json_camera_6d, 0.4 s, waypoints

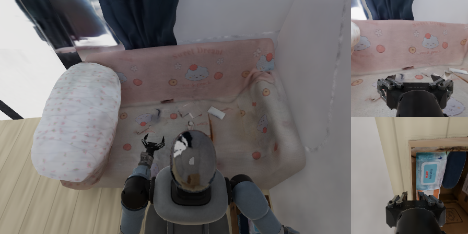R 659 730 1381, 2 13 99, -100 -8 3, 32. L -126 112 1291, 20 -68 71, 98 15 -13, 104. Camera 1718, -3 -54 -84
{"right": {"position": [0.659, 0.730, 1.381], "rotation": [-0.085, 0.988, -0.126, -0.996, -0.082, 0.029], "gripper": 0.032}, "left": {"position": [-0.126, 0.112, 1.291], "rotation": [0.020, -0.718, -0.695, 0.980, 0.151, -0.128], "gripper": 0.104}}

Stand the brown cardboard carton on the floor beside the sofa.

{"right": {"position": [0.656, 0.723, 1.367], "rotation": [-0.087, 0.988, -0.129, -0.996, -0.084, 0.028], "gripper": 0.042}, "left": {"position": [-0.126, 0.112, 1.291], "rotation": [0.020, -0.718, -0.695, 0.980, 0.151, -0.128], "gripper": 0.104}}
